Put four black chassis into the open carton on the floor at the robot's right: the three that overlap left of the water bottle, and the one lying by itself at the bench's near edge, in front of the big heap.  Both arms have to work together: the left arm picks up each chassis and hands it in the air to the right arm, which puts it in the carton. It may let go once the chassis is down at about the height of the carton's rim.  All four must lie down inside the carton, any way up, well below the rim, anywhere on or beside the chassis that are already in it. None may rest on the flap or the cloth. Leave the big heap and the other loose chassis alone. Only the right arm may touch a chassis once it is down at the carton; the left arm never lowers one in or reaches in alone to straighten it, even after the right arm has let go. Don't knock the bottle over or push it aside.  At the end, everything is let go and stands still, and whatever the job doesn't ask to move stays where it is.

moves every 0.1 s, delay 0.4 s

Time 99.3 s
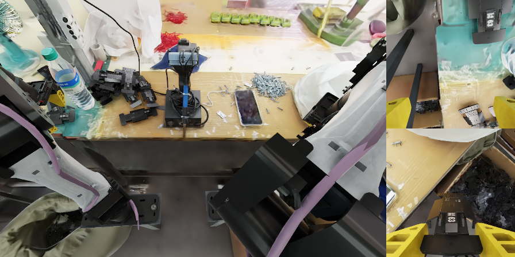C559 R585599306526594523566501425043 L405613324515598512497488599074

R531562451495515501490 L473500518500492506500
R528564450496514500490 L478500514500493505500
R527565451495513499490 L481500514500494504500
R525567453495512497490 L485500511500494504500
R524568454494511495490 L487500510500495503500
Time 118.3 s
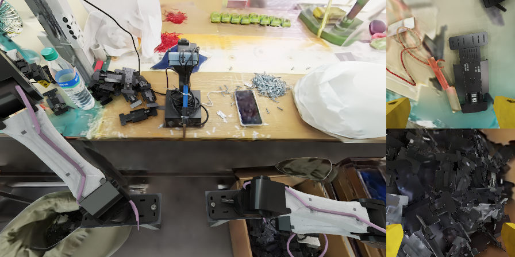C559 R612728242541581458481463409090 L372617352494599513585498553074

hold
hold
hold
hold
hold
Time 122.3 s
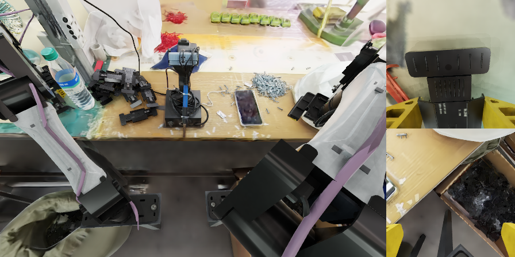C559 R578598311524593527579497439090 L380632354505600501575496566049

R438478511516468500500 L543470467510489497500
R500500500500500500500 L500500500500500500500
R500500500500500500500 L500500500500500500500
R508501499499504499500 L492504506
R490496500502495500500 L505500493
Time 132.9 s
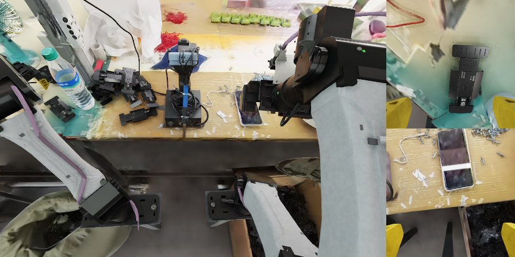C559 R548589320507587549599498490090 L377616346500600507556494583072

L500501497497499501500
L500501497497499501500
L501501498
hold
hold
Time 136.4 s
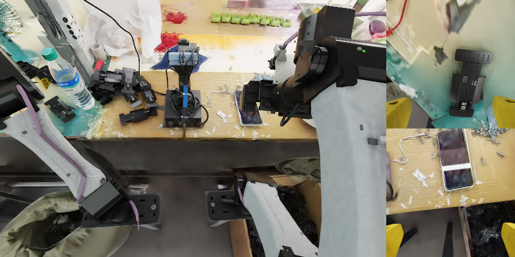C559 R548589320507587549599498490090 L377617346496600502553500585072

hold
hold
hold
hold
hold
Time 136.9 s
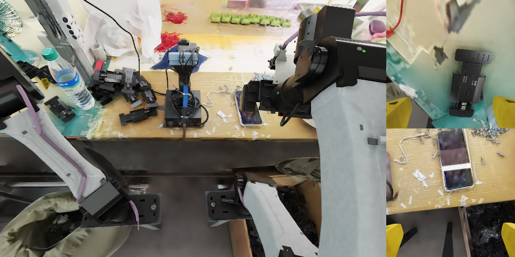C559 R548589320507587549599498490090 L377617346496600502553500585072

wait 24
R496500499501497500500 L504507502499500497500
R493499499502495500500 L509515504497501495500
R488499499503493500500 L515524506496501492500
R484500498504490500500 L520528508495501490500
R481501497504488501500 L521528507495501491500
R480503497504487501500 L520527505496501492500
R477503497504486501500 L515523502497501494500
R476503497505485501500 L509519503499500496500
R476503498505485502500 L503515504
R476503498505485502500 L501513504
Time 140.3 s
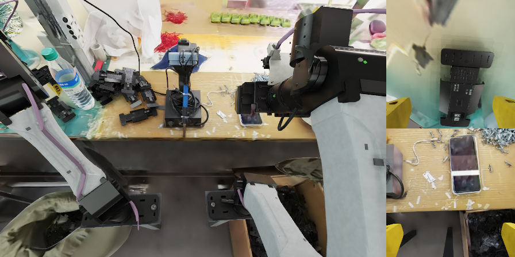C559 R543587319502583555600498500090 L381627348505600496555501583072

R475502499505485502500 L501508504
R475502499506485502500 L501504504
R475502499506486502500 L501502504
R476502499506486503500 L502501503
R475501499506486503500 L502501502
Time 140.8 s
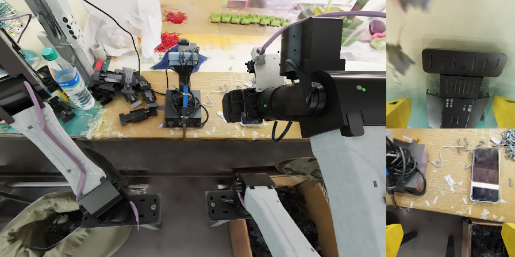C559 R534587318489578561598499519090 L384634348510599493556501583072

R475501500506486503500 L502501501
R474502500507486504500 L501501500499500499460
R474502500507486504500 L501500500499500499460
R474502501507486505500 L500500500499500500460
R473501501507486505500 L500499500499500500460
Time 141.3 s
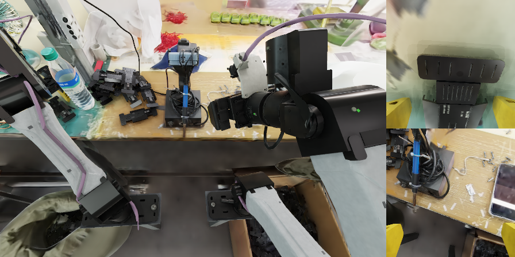C559 R525586317475573563593499538090 L384635348509599494556500583072

R472501502508486506500 L500499500499500500460
R471501501508486506500 L500499500500500500460
R470502502509486506500 L500490499501500498490
R470502502509486507500 L500482499502499497490
R470502503509487508500 L501467490504497493490
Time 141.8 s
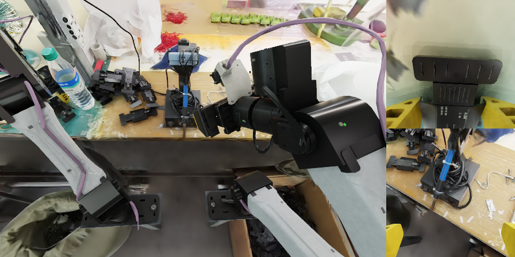C559 R515587316460567563584500554090 L384635349510599493556500583050

R469501504509487508500 L501455481506495491490
R467502504510487509500 L510451464507493489490
R466503505511487509500 L517447453509492489490
R466504505511487510500 L532447451510493493490
R466502506511488511500 L542450457511494496490
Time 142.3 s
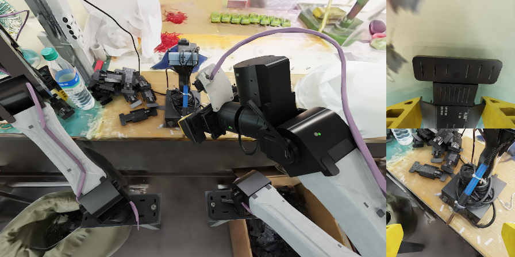C559 R504590316445559559573500568090 L385631349514599495555497584050

R465502507510488511500 L550460466510495500490
R464503508510489510500 L552469475509496502490
R465502510509491509500 L556475483507495504490
R466501511508492509500 L560477488505495504490
R469498512507494508500 L563479495503495504490
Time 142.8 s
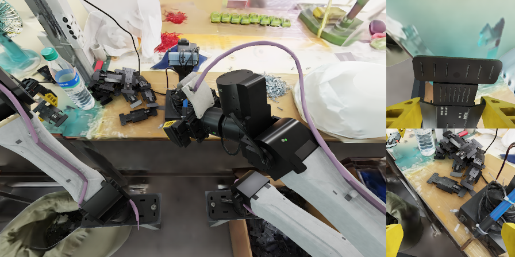C559 R493594316431548554562500579090 L395618330528596501542486590050

R472498512507496508500 L564481498502494503490
R476498511506497507500 L562485504499494502490
R479500511504499505500 L561488507496494500490
R483497511504500505500 L559491513493496498490
R484499510503501504500 L558494514490496496490
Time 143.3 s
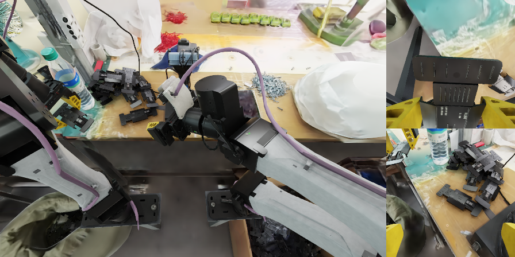C559 R481599320423542548553499585090 L420610323526596503541486590050

R487497510503501504500 L548495515489496495490
R487497510503502504500 L539496517489496495490
R489496510503502503500 L528496513491496496490
R489496510502502503500 L523494508493497497490
R491495509502502503500 L514492502496497498490
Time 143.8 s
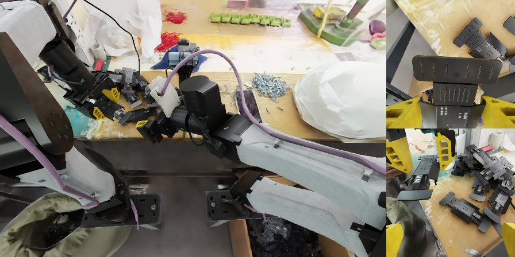C559 R473602323420539546550499587090 L446608328527596494545493589050

R491493509503502504500 L507492498498498499490
R491490509503502504500 L502493496
R491490509503502504500 L501493496
R493490508502502503500 L501493497
R495490506502502503500 L501493497
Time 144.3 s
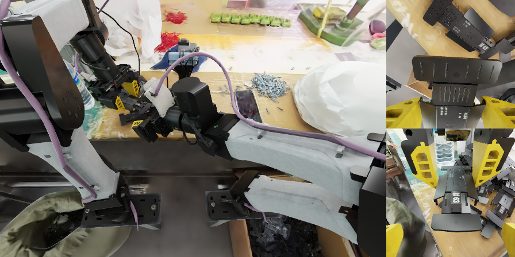C559 R470605325420540546550499587090 L456609334530594484544501590050

R496490505502502503500 L501494497
R497492504502502503500 L501495498
R497492504502501503500 L500496499
R498493504502501502500 L500496499
R498494504 L500497500
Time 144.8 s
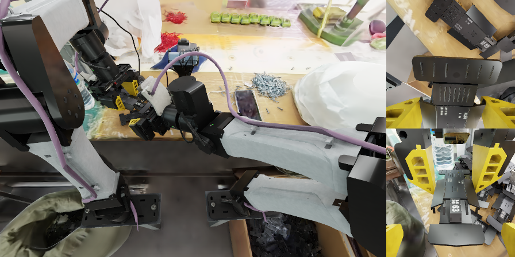C559 R468605326420538546550499587090 L456608334530594483543503590050

R499495503 L500497500
R499497502 L499498500
hold
hold
hold
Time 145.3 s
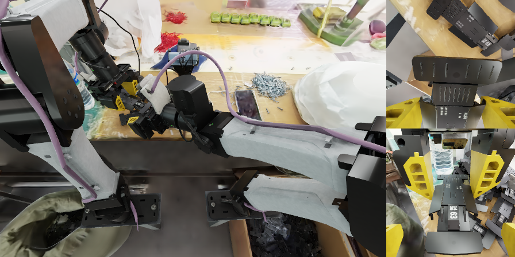C559 R467603327420536547550498586090 L457607333531594483543502590050

hold
hold
hold
hold
hold
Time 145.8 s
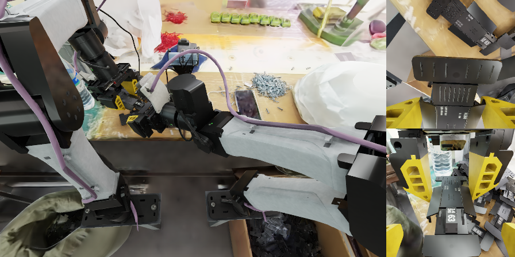C559 R467602327420536548551498586090 L457607333531594484543502590050

hold
hold
hold
R500501500500500500460
R500501500500500500460
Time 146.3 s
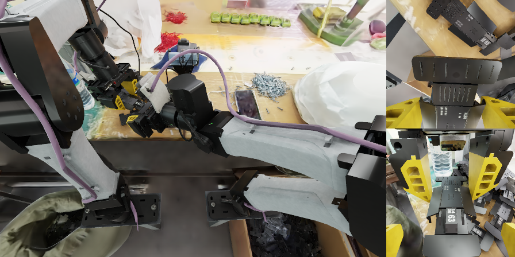C559 R467602327420536548551498586090 L457607333531594484543502590050

R500501500500500500460
R500500500500500500460
R500500500500500500460
R500500500500500500460
R500500500500500500460
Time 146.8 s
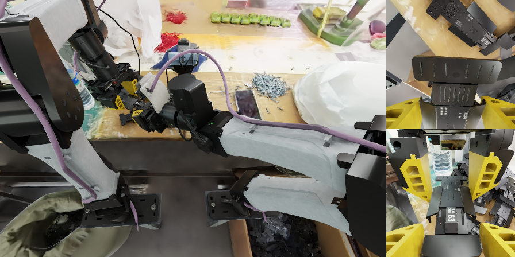C559 R467603327420536548551498586047 L457607333531594484543502590050

L500500500500500500534
L500500500500500500534
L500500500500500500528
hold
hold
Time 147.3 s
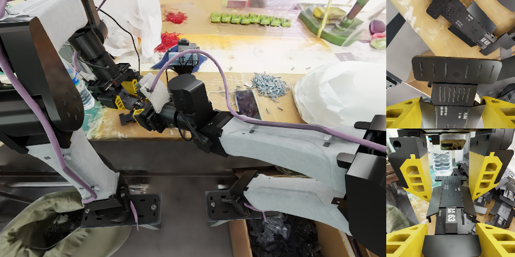C559 R467603327420536548551498586043 L457607333531594484543502590052

hold
hold
R510498494
R519496489
R538492478
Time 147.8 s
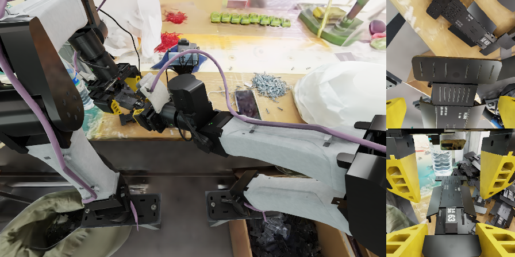C559 R467603327420536548551498586043 L457607333531594484543502590082

R553495469498501498490
R567498467492506491490
R573501468486510485490
R574504477478518478490 L500502501501496501491
R573501483473523476490 L500503502502493502491
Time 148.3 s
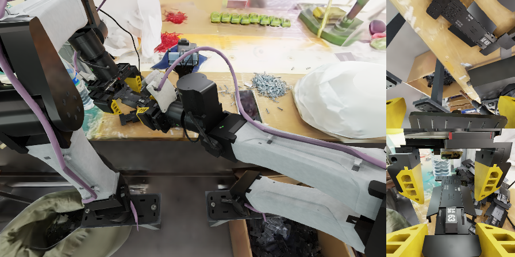C559 R473596325419531551552497585043 L457607333531594484543502590082

R570511489469527476490 L499505503502490503495
R573519492468531477490 L499506504502488504500
R573526494468534481490 L498507505501487505500
R571524495470535485490 L497508506501486505500
R568521495473536490490 L497508506501486506500
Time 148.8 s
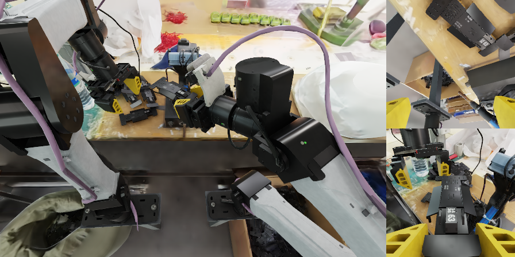C559 R500580319435541565570498571043 L457607333530594486541501591074

R565518496476537493490 L497508505501487506500
R563517493478537496490 L497508505501487507500
R563517490480537498490 L497508505501487507500
R564517484481538501490 L497508505501486507500
R563517480482538502490 L496508506501486507500
